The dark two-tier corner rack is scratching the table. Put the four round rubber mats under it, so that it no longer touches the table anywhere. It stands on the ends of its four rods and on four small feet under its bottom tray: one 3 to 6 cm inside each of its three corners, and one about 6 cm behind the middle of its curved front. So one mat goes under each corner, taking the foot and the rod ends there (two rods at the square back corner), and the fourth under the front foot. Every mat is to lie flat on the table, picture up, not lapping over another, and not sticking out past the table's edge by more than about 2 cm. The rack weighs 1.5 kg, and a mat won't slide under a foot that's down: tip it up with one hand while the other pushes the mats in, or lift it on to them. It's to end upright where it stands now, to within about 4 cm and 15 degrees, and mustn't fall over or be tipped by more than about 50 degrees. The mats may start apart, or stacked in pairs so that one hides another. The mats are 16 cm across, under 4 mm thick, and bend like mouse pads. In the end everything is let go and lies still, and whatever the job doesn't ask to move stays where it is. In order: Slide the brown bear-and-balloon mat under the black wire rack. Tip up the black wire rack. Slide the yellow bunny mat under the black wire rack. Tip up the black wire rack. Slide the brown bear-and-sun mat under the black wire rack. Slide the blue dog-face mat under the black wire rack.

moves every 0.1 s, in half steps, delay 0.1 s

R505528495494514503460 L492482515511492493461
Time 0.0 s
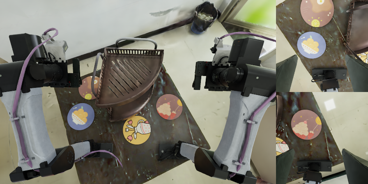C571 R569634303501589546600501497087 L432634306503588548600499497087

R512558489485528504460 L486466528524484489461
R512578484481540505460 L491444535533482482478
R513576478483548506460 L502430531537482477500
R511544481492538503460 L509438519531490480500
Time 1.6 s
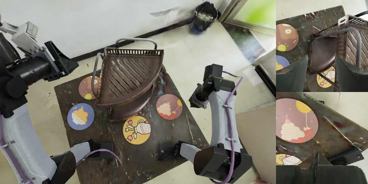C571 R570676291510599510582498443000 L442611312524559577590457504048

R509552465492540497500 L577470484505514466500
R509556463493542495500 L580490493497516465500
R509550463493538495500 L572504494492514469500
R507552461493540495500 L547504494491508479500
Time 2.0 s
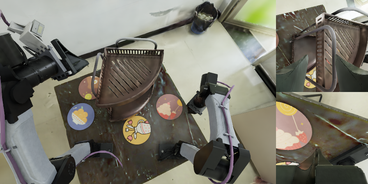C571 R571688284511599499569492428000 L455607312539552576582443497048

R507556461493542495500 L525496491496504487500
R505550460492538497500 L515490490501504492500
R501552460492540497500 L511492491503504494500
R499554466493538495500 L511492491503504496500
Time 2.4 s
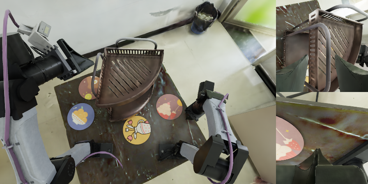C571 R570698277510599492556488418000 L458608312543552574578438498048

R497554463490536497500 L511492491503506496500
R500538474493528495500 L509492491503504496500
R497526495495520495500 L507494493
R494518515499512496500 L503496494
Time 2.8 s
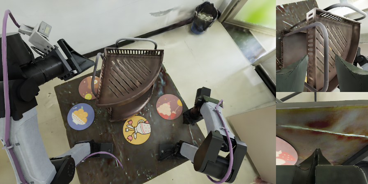C571 R569705272508599486544484412000 L459607311545551574577436497048

R491516521499508496500
R491510523501506496500
R495504522503506494500 L500504502
R499504524505506495500 L498502502
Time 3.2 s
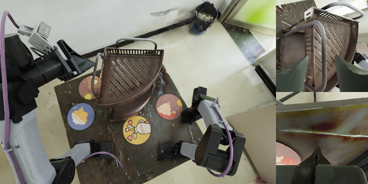C571 R567708273508598483541481411000 L460606311546550574577436496048

R501506524505504495500
R501508524505504497500
R499510524505504497500
R498514526505504497500
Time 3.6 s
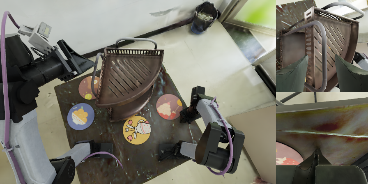C571 R566709274509598483541481411000 L460607311546550574577436496048

R499514524505506497500
R497512524506506499500
R497512524506508499500
R499512524506508499500
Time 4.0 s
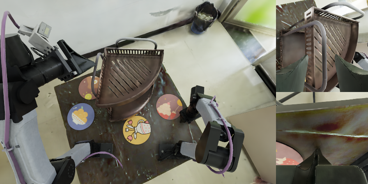C571 R566709274510598482542480411000 L460607311546550574577436496048

R499514524506508499500
R497512524506508499500
R497512524508508499500
R499512524508508499500
R489506535508508499500 L513512520
R481498548508508499500 L527524538
R475500563508508499500 L535540551
R472500573510510499500 L535552555492494501500
R470500573510510501500 L519542541492492503460
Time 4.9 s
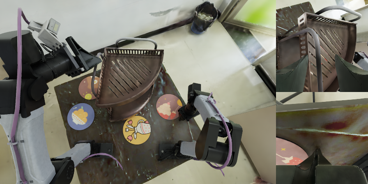C571 R565709278512598481543478412000 L465608316548547574576436490048

R470500575510512501500 L503530525492490503460
R468500574510512503500 L484524512496490499470
R468500574510510503500 L481522505499496496490
R466502572510510503500 L467522502497498492490
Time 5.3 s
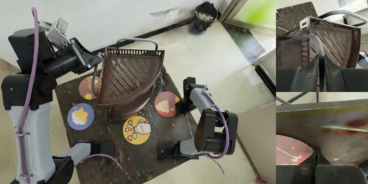C571 R561709286512598482542478412000 L466612319546549574577436494010

R468504568508510503500 L460522497497500490490
R474504555508510503500 L467520493497502492490
R480504542508510503500 L471520490497502494490
R485504532508510503500 L473520490497502494490
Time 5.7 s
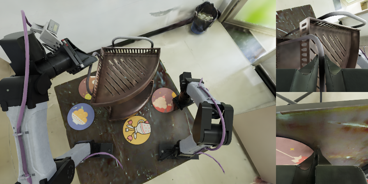C571 R559709292512598482542478412000 L461612320548545575573432495010

R486504528508508503500 L475518489497502495490
R486504526508508503500 L477520489497504495490
R486504526508508503500 L481518489
R486504526508508503500 L481518489499504496490
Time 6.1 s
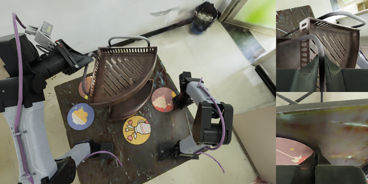C571 R558709293512598482542479412000 L457612320550543575570429495010

R488504527508508503500 L481520491
R486504526508508503500 L483520492499504496490
R486504526508508503500 L489520492
R486504526508508503500 L493518493
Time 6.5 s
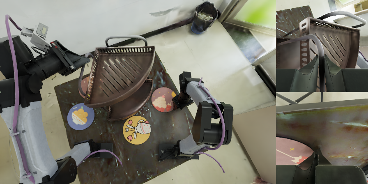C571 R558709293512598482541479412000 L455613319551541576568427494010

R486504526508508503500 L497518494
R486504526508508503500 L497518494
R486504526508508503500 L497518494
R486504526508508503500 L499518494
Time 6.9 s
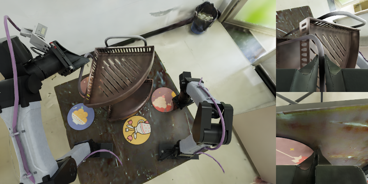C571 R558709293512598482541479412000 L454613319551541576568427494010

R486504526508508503500 L501518494
R486504526508508503500 L501518494
R486504526508508503500 L501518494
R474500541508508503500 L501518494
R460496553508508503500 L499518494
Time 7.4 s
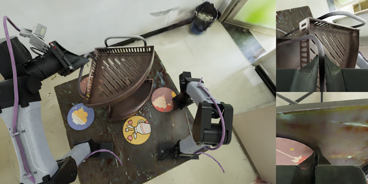C571 R558709293512598482541479411000 L454613319551541576567426494010

R453496562508508503500 L501518494
R458496557506508503500 L501518494
R467496550506508503500 L501518494
R479498537506508503500 L501518494
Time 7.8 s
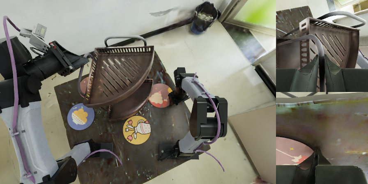C571 R553709299511598484541481411000 L454613319551541576567426494010

R482498530504506503500 L499518494
R482500530504506501500 L499518494
R479500534504504501500 L501518494
R480502532504504501500 L501518494
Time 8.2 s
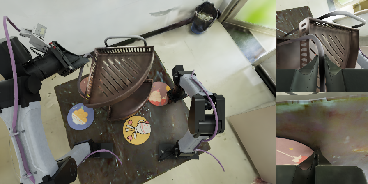C571 R551709303511598484540481411000 L454613319551541576567426494010

R480502530504504501500 L501518494
R480502530504506503500 L501518494
R482502526504506503500 L501518494
R485502522504506503500 L501518494
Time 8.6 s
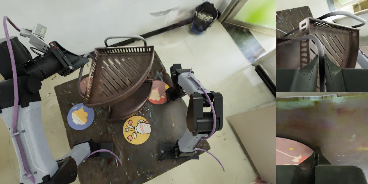C571 R549709305511598484541481411000 L454613319551541576567426494010

R487502520504504501500 L501518494
R487502518 L501518494
R487502518 L501518494
R489504519 L501518494
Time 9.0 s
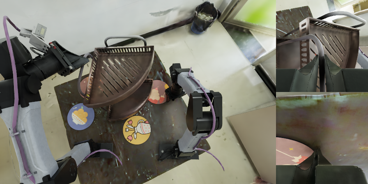C571 R549709305511598484540481411000 L454613319551541576567426494010

R490502517 L501518494
R492502515 L501518494
R494502511 L501518494
R497502510 L501518494
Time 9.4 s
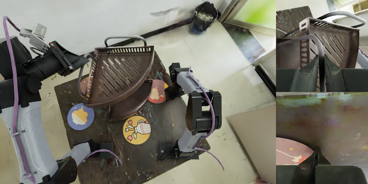C571 R548709306511598484540481410000 L454613319551541576567426494010

R497502508 L501518494
R497504506 L501518494
R497502504 L501518494
R497502504 L501518494
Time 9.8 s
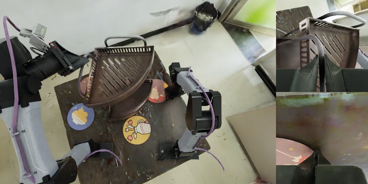C571 R547709307511598485539482410000 L454613319551541576567426494010

R500502502 L501518494
L501518494
L501518494
L501518494
R490502517 L501518494
R477504535 L501518494
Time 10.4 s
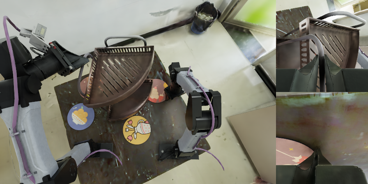C571 R547709308511598485539482410000 L454613319551541576567426494010

R470504544 L499518494
R473504539 L501518494
R476504529 L501518494
R486504514 L499518494
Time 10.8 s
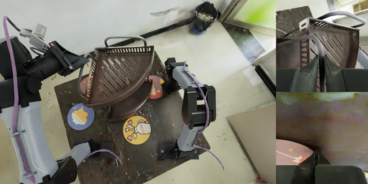C571 R543709315511598486540483410000 L454613319551541576567426494010

R488504511 L499518494
R488504511 L501518494
R486504512 L501518494
R486504510 L501518494
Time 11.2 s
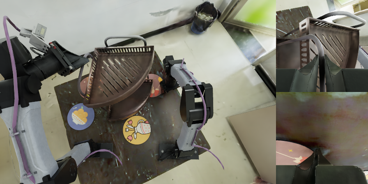C571 R541709318511598486539483410000 L454613319551541576567426494010

R488504511 L501518494
R488504511 L501518494
R491504507 L501518494
R494504501 L499518494
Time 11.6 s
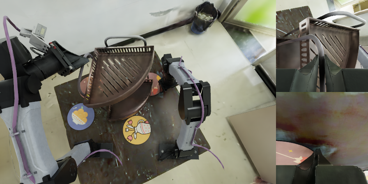C571 R539709321511598486539483409000 L454613319551541576567426494010

R496504497 L501518494
R499504496 L501518494
R499504496 L499518494
R499504496 L499518494
R499504496 L501518494
R499504496 L501518494
R499504496 L499518494
R512474484 L501518494
R524444473500500500500 L501518494
R526430457505486505500 L499518494
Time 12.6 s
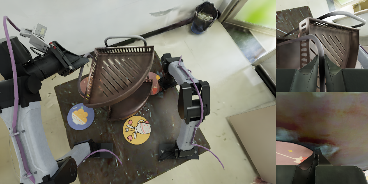C571 R539709321511598486539483409000 L454613319551541576567426494010

R524418445511470512500 L501518494
R521424436512456514540 L501518494
R515440435510448514540 L501518494
R507458434507444511540 L501518494
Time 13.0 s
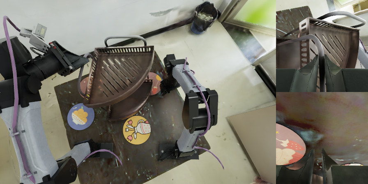C571 R540700314507599490550488414026 L454613319551541576567426494010

R501464434505442511517 L499518494
R497468435505442509510 L499518494
R492470438505440509500 L501518494
R490472440505438507500 L501518494
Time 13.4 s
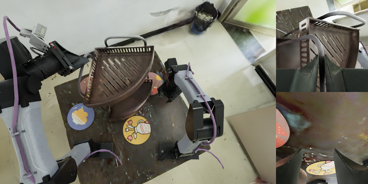C571 R539697305504600493570493429055 L454613319551541576567426494010

R492476442505438507500 L499518494
R492478442505440507500 L501518494
R491478444503440506500 L501518494
R491480446503440506500 L501518494
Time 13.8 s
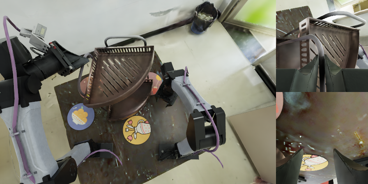C571 R536695298502600495587496451055 L454613319551541576567426494010

R493482447503440505500 L499518494
R493484447503440505500 L499518494
R495484451503440505500 L501518494
R494486453501440504500 L499518494
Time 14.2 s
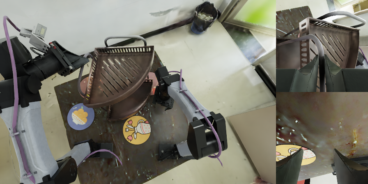C571 R533694292501600496596498473055 L454613319551541576567426494010

R496488453501440504500 L499518494
R496488453501440504500 L499518494
R496488453501440504500 L499518494
R496488455501442504500 L501518494
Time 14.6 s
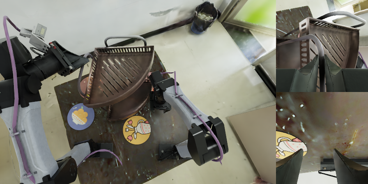C571 R529694286500600496600500504055 L454613319551541576567426494010

R498490457499442504500 L501518494
R498490457499442504500 L499518494
R500490458499440504500 L499518494
R500490458499440504500 L501518494
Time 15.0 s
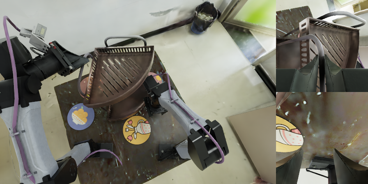C571 R526694281500600495595501531055 L454613319551541576567426494010

R502490458499442504500 L501518494
R502490458497442504500 L499518494
R501492460497442504500 L499518494
R501492462497442504500 L499518494
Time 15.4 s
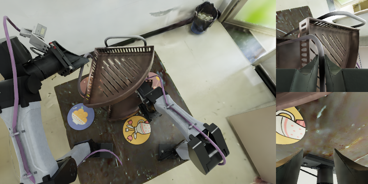C571 R523694277500600495583503556055 L454613319551541576567426494010

R501492462497442504500 L499518494
R501492462497442506500 L501518494
R503492462497442506500 L501518494
R503494462495442503500 L499518494
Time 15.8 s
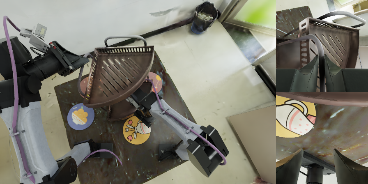C571 R520694273500600494564505576055 L454613319551541576567426494010

R503494464495442503500 L499518494
R503494464495442503500 L501518494
R505496462495442503500 L501518494
R503496462495440503500 L499518494
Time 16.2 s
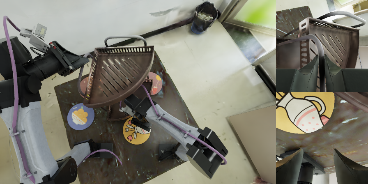C571 R516694268501600493541506591055 L454613319551541576567426494010

R503494464495442503500 L499518494
R503494466495442505500 L501518494
R503496466493442505500 L501518494
R503496466493442505500 L499518494
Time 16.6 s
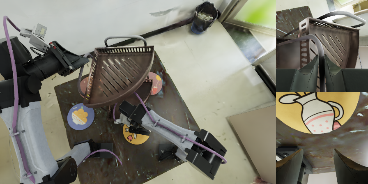C571 R513695264502600491514508599055 L454613319551541576567426494010

R503498466493442505500 L499518494
R503498466493442505500 L501518494
R503500466493442505500 L501518494
R501500466493442505500 L499518494
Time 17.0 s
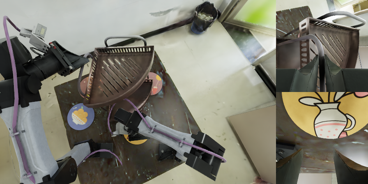C571 R511695259503599490487511599055 L454613319551541576567426494010

R501500466493442505500 L499518494
R501502466493442505500 L501518494
R501504466493442507500 L501518494
R499506466493442507500 L499518494
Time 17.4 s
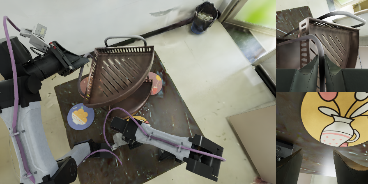C571 R508696254504599488460512591055 L454613319551541576567426494010

R497506465493442507500 L499518494
R497506465493442509500 L499518494
R499506466491442507500 L499518494
R499508464491444507500 L501518494
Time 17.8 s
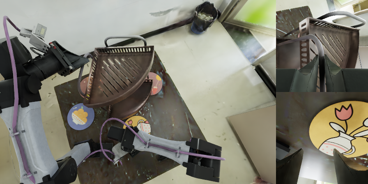C571 R505698249504599487436512576055 L454613319551541576567426494010

R497508463491444509500 L499518494
R499512462491442509500 L499518494
R501512462489442509500 L501518494
R499512462489442509500 L499518494
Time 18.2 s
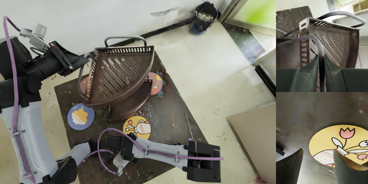C571 R501699243503599485418511556055 L454613319551541576567426494010

R499514462488444511500 L499518494
R499516460488444511500 L499518494
R503518460488444511500 L501518494
R503520462488444513500 L499518494
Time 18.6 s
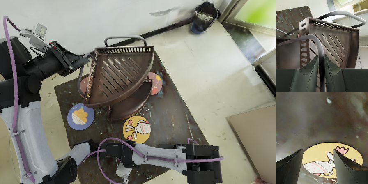C571 R498702237501598482406507532055 L454613319551540576567426494010

R505522466488448513500 L499518494
R509516475491458509500 L499518494
R515514492493472505500 L499518494
R518514504494482501500 L501518494
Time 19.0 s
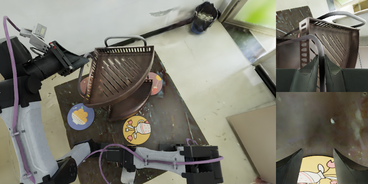C571 R496705233499598479401501511055 L454613319551540576567426494010

R519514511496488499500 L499518494
R518512513496492499500 L499518494
R520516513496494497500 L499518494
R522518513496494497500 L499518494
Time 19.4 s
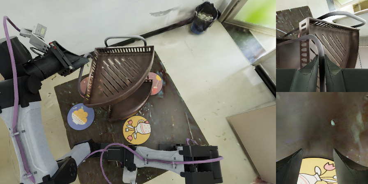C571 R496707234498597478400500507055 L454613319551540576567426494010

R523520511497494495500 L499518494
R523514509497496495500 L499518494
R522508505496496497500 L499518494
R522504503 L499518494
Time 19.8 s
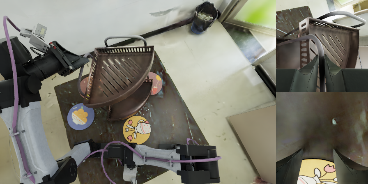C571 R496709235499597478400500506055 L454613319551540576567426494010

R522504503 L499518494
R522504503 L499518494
R522504503 L499518494
R522504503 L499518494
R522504503 L499518494
R523502521 L499518494
R527500540 L499518494
R527500554 L501518494
R524500558498492498500 L501518494
